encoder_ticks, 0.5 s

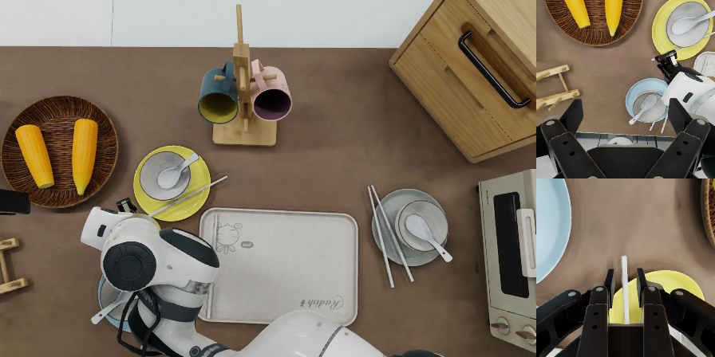R joints 35 49 22 -71 -26 136 -50, 503 282 61, 20 26 -94, 87 40 29, 26. L joints 1 -7 -3 -99 -1 91 -3, 512 389 367, 0 0 -100, 5 -100 0, 88. Camera 473 10 904, 15 -2 -99, -1 -100 2
2451,2606,2301,1240,1756,3598,1482,26,2056,1966,2018,923,2034,3086,2018,88

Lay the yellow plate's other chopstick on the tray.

2468,2632,2290,1276,1748,3591,1486,26,2056,1966,2018,923,2034,3086,2018,88
